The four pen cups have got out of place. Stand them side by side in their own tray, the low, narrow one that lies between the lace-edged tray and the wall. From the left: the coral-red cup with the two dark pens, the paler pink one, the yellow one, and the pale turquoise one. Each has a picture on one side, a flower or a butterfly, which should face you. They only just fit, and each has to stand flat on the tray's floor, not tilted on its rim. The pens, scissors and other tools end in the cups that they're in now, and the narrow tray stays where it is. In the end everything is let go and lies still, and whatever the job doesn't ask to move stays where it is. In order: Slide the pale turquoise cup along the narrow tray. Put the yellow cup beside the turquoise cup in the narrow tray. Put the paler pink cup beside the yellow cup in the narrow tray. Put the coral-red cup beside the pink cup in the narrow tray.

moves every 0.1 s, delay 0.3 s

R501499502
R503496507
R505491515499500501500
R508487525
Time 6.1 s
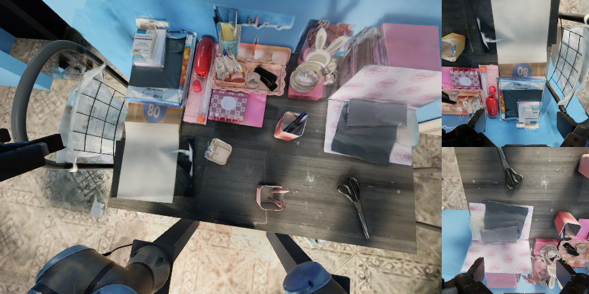C580 R599567239508588548401502514087 L421567265507587549401500514087

R510485535498499501500
R511485546497499501500
R510486557496499501500
R507489569497500501500
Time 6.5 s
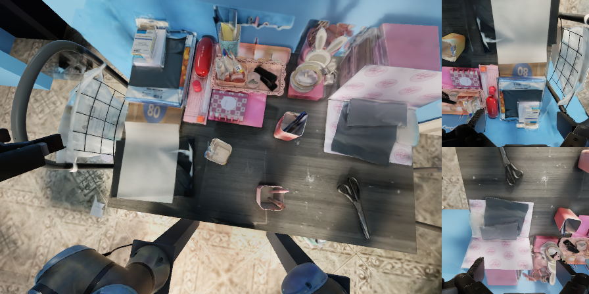C580 R601563246508588547401501514087 L421567265507587549401500514087

R502494580497499501500
R494500591497499501500
R485508600497499501500
R473518608
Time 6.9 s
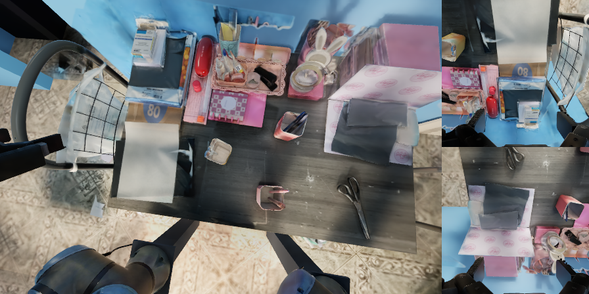C580 R604559270506590543401501513087 L421567265507587549401500514087

R459529613498500500500
R444539615
R429549612498499499500
R416558605
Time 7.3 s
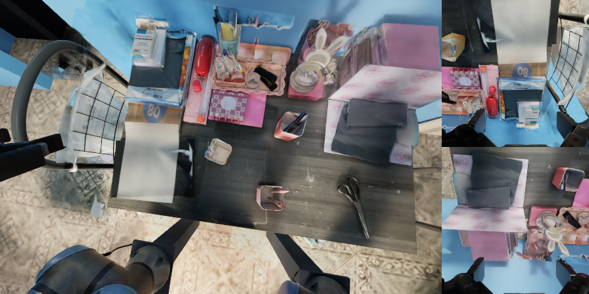C580 R596564307505591540401500512087 L421567265507587549401500514087

R403566597500499498500
R394572585
R388577572
R387579557501500499500
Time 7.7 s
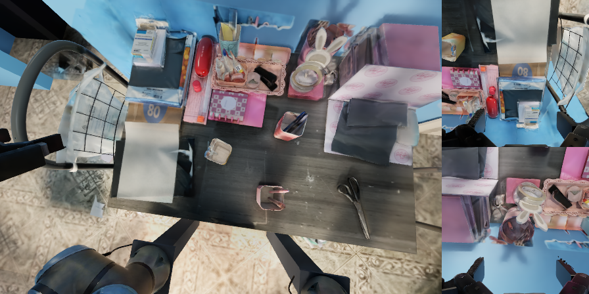C580 R568583346506592539401502511087 L421567265507587549401500514087

R388578544
R394575530502500499500
R403569520
R417561510502500500500
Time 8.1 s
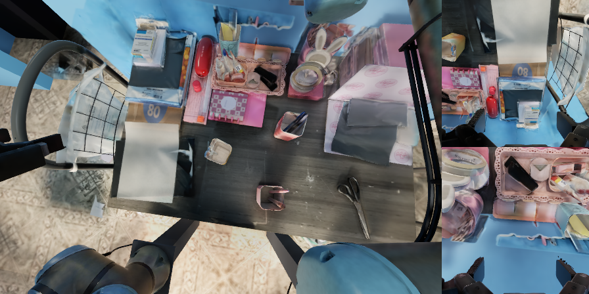C580 R527611369508591540401503511087 L421567265507587549401500514087

R432550505
R449538501502499500500
R469523500
R486511499
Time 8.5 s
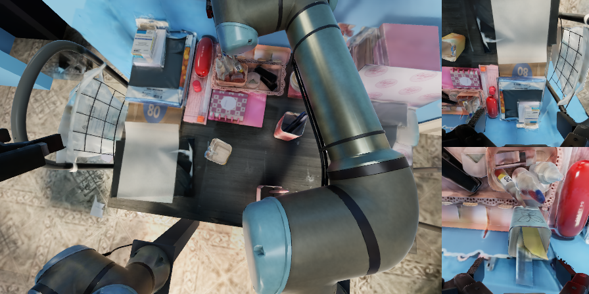C580 R496633374508590542401503511087 L421567265507587549401500514087

R496504500
R498502500
R499502500
R499502499
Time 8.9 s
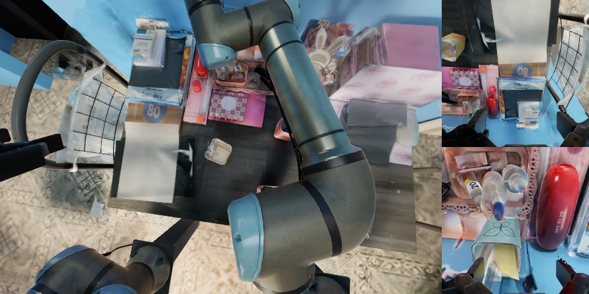C580 R488639375507590543401503511087 L421567265507587549401500514087

hold
hold
hold
hold
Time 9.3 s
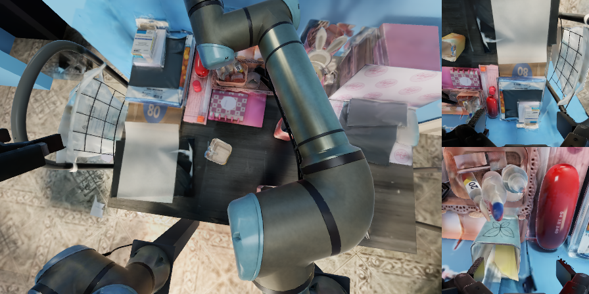C580 R488639375507590543401503511087 L421567265507587549401500514087

hold
R500503502500501500460
R501505504500501500460
R501507505500501500460
R502508505499500500460
R503508506499500500473
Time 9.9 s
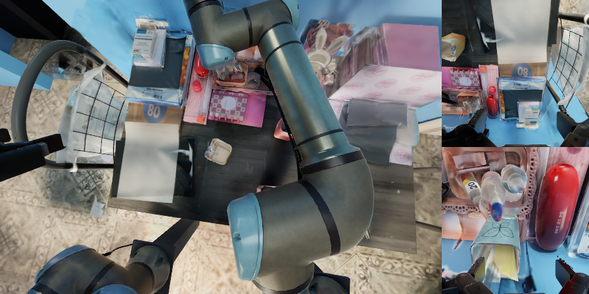C580 R488640375508590543401503511070 L421567265507587549401500514087

R503508506500500500484
R503511506
R503514507
R503517508
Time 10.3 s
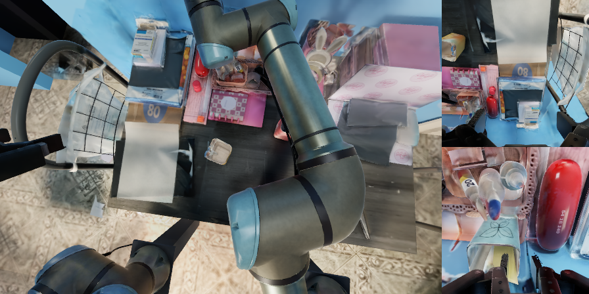C580 R488642377508590543401503511029 L421567265507587549401500514087

R503515509
R502514508
R503511505
R502507503
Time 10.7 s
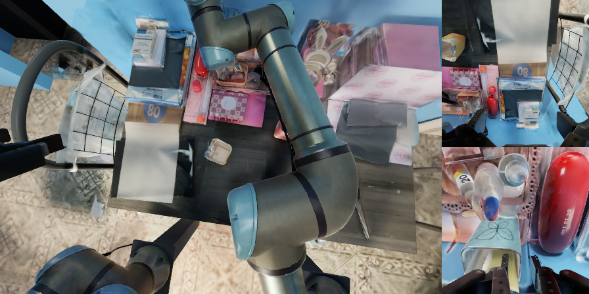C580 R489647379508590543401503511029 L421567265507587549401500514087

R502504501499500500472
R501502501500500500472
R501501501500500500474
R502501501500500500489
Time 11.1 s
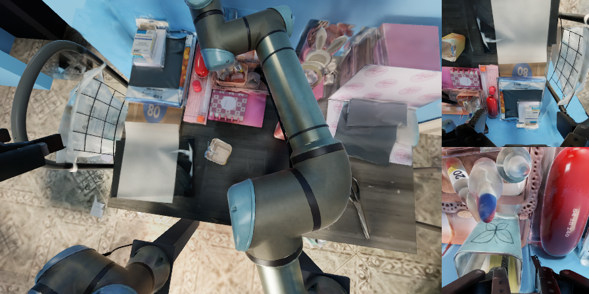C580 R489650381508590543401503511027 L421567265507587549401500514087

R502498501
hold
hold
hold
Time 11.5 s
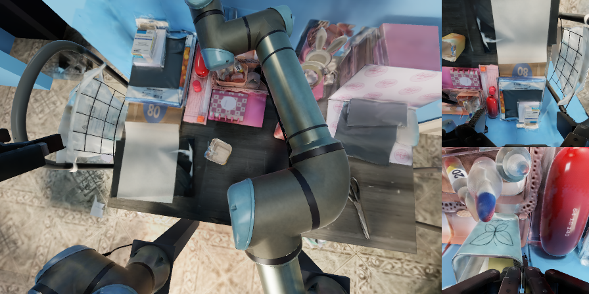C580 R489650381508590543401503511003 L421567265507587549401500514087

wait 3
R500494500
R500488500
R500483500
R500481500
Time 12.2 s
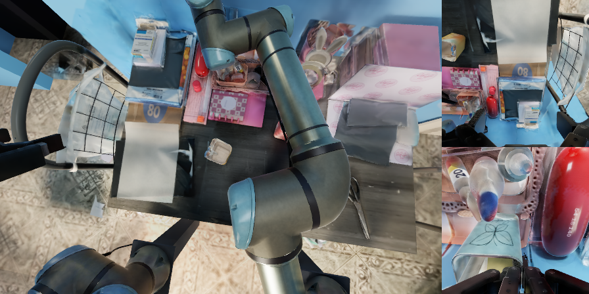C580 R490650381508590543401503511003 L421567265507587549401500514087

R500480500
R500480500
R500479500
R500479500
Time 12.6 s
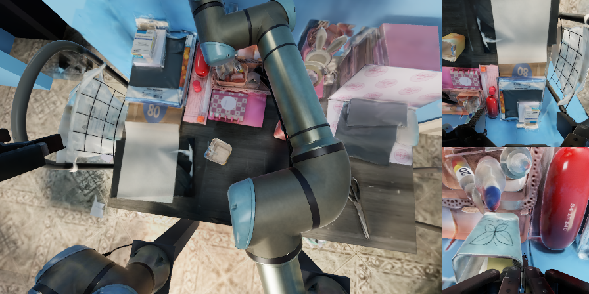C580 R490645381508590542401503511003 L421567265507587549401500514087

R500481499
R500480500
R500488500
R499491501
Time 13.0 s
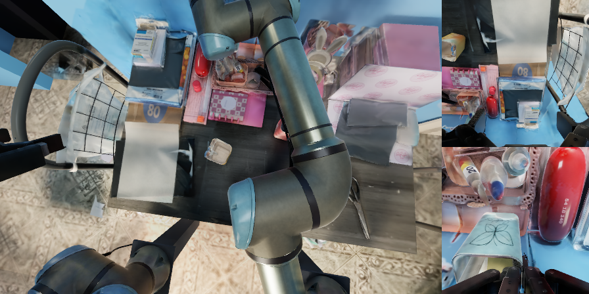C580 R490638381508590543401503511003 L421567265507587549401500514087

R500502499
hold
hold
R500495500
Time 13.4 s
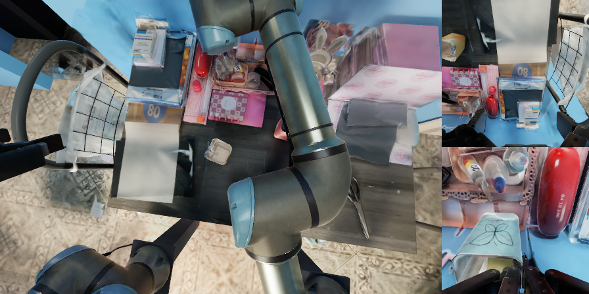C580 R489635381508590543401503511003 L421567265507587549401500514087

R500496500
R500498500
hold
hold
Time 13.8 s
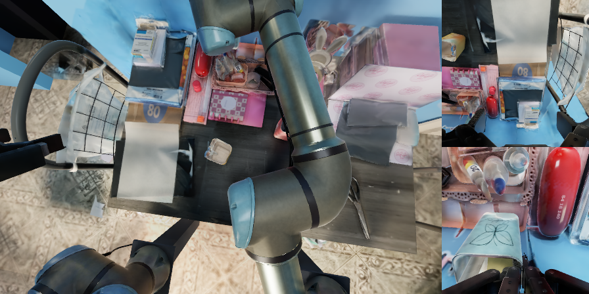C580 R490636381508590543401503511003 L421567265507587549401500514087

hold
hold
R505501499
R511501498
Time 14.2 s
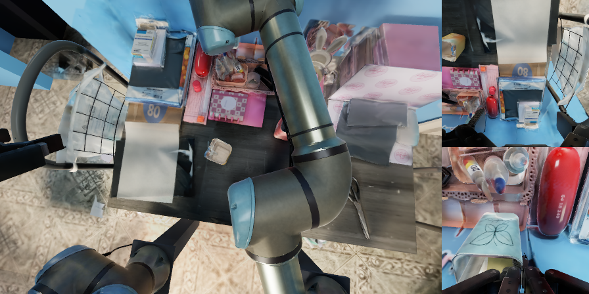C580 R490635381508590543401503511002 L421567265507587549401500514087

R516502497
R517501498
R517502498
R517502498501500500498
R516502497
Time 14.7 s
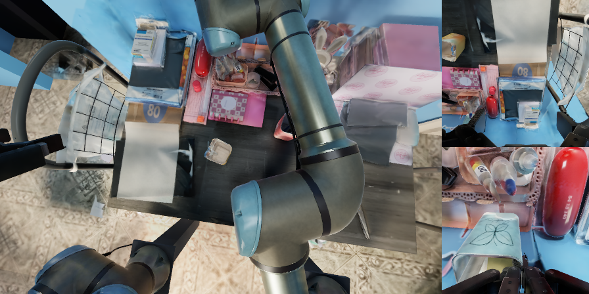C580 R494636380508590543401503511002 L421567265507587549401500514087

R516502497
R516502498
R516503498501500500498
R516502498
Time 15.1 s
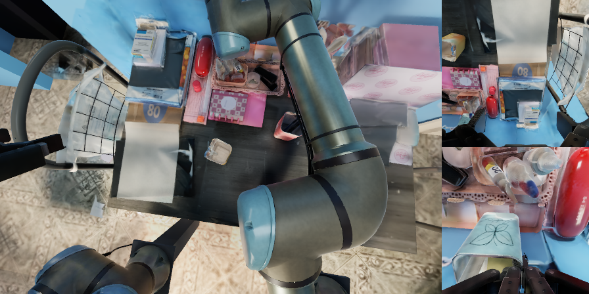C580 R500637379508590544401503511002 L421567265507587549401500514087

R516502497
R517502497
R516502497
R516502498501499500498
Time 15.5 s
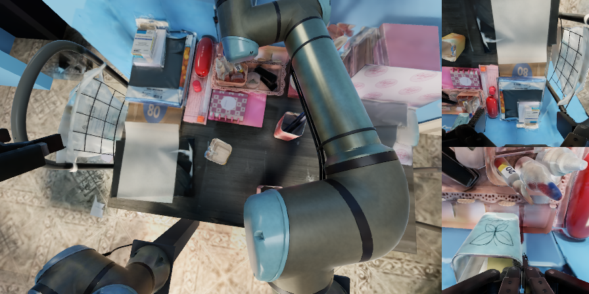C580 R506637378508589544401503512002 L421567265507587549401500514087

R516502498
R516502498
R516502498
R516502498
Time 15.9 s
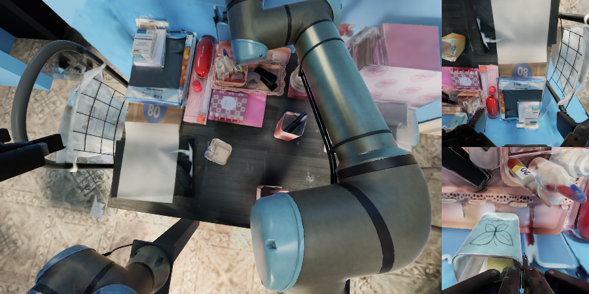C580 R511638377507589545401503511002 L421567265507587549401500514087

R517503497
R516502497501500500498
R516502497
R516502498
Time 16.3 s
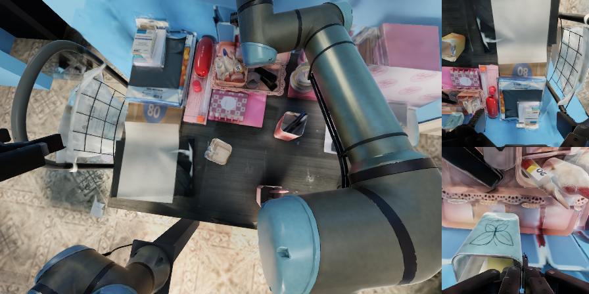C580 R516639376507589545401503511002 L421567265507587549401500514087

R517502498
R516502498
R516502497501500500498
R515502497
